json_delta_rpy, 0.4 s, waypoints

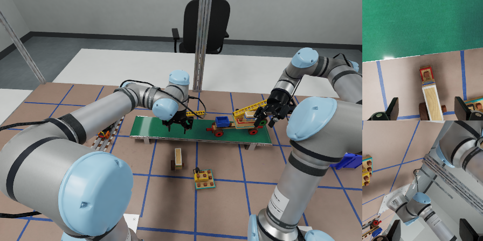R 414 -255 316, -79 52 -34, -58 -43 69, 72. L 457 102 196, -1 2 -100, -12 -99 -2, 72. Camera -110 57 897, 67 3 -74, 6 -100 1

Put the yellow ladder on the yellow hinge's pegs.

{"right": {"position": {"x": 0.1, "y": -0.2, "z": -0.2}, "grip": 0.82}, "left": {"position": {"x": 112.1, "y": 6.7, "z": -26.1}, "rotation": {"roll": 0.5, "pitch": 1.0, "yaw": -26.4}, "grip": 0.83}}
